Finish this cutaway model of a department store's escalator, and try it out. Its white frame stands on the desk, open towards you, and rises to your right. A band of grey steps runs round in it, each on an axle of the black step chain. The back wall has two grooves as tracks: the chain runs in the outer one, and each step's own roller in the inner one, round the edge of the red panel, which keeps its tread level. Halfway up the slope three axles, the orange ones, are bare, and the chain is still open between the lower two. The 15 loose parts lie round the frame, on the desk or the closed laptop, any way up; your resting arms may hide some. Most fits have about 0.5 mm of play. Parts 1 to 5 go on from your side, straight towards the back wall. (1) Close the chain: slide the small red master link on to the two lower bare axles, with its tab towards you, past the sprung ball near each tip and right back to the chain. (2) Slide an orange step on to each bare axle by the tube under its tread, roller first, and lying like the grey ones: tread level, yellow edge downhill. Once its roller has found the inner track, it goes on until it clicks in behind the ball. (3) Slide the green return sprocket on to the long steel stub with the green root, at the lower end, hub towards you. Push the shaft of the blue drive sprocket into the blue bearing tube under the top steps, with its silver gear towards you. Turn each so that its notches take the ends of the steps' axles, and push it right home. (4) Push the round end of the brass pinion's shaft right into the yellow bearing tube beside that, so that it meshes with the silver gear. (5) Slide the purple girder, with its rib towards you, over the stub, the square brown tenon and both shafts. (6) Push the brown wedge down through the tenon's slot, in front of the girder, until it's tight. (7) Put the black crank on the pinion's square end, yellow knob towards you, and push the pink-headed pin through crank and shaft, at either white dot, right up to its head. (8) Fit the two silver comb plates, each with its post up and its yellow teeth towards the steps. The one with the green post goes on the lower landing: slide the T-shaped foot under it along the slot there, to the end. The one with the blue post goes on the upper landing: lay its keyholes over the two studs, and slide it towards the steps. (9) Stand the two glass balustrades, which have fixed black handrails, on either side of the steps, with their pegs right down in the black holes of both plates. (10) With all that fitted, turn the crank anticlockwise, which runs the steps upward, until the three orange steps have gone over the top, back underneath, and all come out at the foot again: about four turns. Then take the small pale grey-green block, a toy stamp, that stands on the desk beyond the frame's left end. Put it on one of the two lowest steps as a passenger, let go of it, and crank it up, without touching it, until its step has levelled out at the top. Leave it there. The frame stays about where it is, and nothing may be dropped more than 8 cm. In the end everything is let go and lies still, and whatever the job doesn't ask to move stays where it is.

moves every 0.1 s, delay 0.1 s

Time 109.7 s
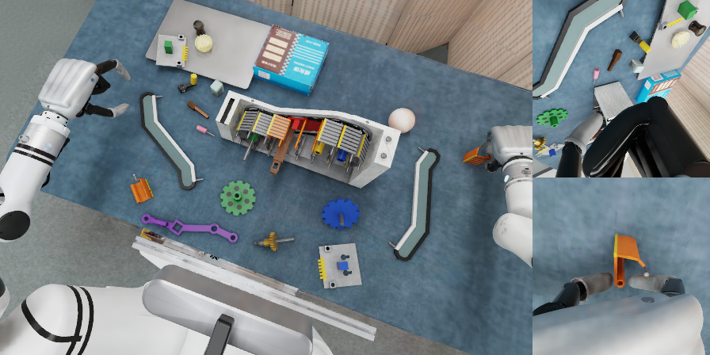C575 R635678310517598497520500598013e591584232 L428641332568569524514455588046e378573264

R500501499500500500489
R500501499500500500495
R499501499500500500495
R500501499500500500495
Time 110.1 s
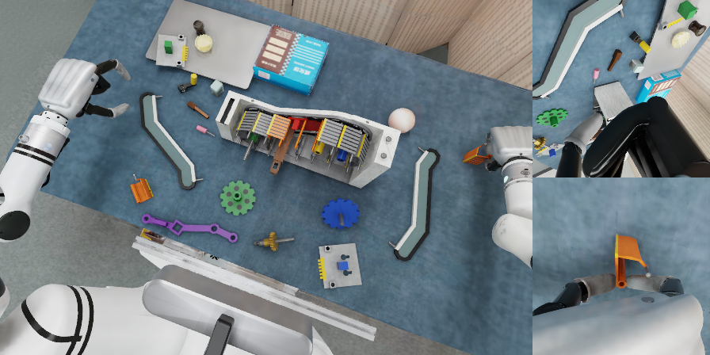C575 R636678310518598497520500598009e591585232 L428641332568569524514455588046e378573264

hold
hold
hold
hold
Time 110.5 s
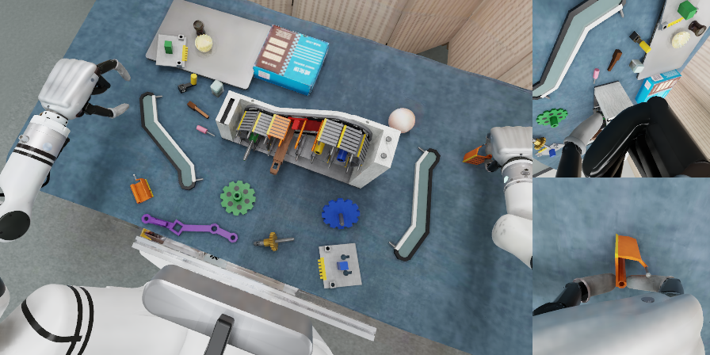C575 R636678310517598497520499598009e592583231 L428641332568569524514455588046e378571265

R500491500 L501499498494499496506
R500482500 L501498495487497491506
R500470497501500503495 L500496495486497491505
R499463494501499506495 L500497496487498492500
R500471494500499504495 L500498498491499494500
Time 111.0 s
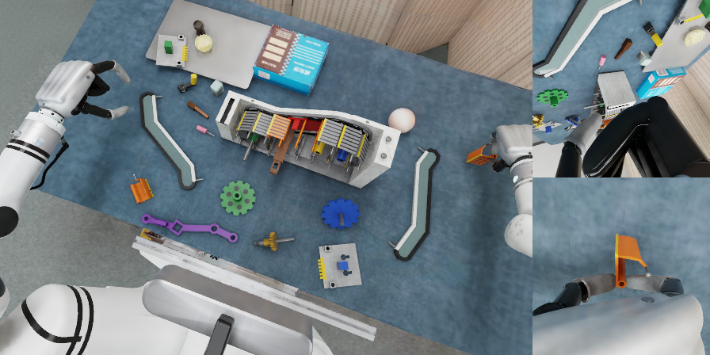C575 R634669308512599497519501598009e595574229 L428640330577562515505471596047e378565265

R497475487500497506495 L500499497492498495500
R489476481500496511495 L501498496490498493500
R495474480499496508495 L501498496490498493500
R487476486498496508495 L501498496490499494500
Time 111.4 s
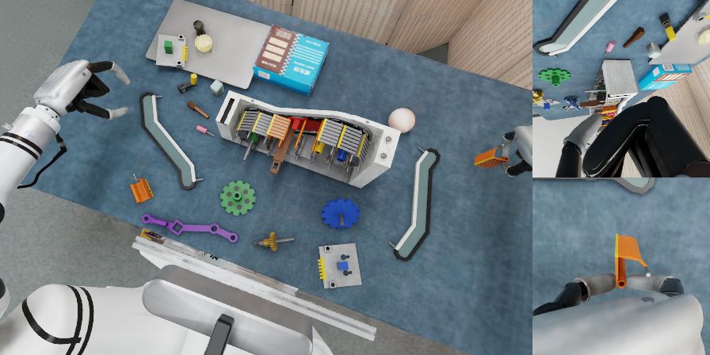C575 R631659301498600496516504599009e599562223 L428639328582556510499483599047e378558266

R478478488498495508495 L503499495489499494500
R477478489498495508495 L503499495490498494500
R474478492499496508495 L505498494490498494500
R473479494499496507495 L506498494490498494500
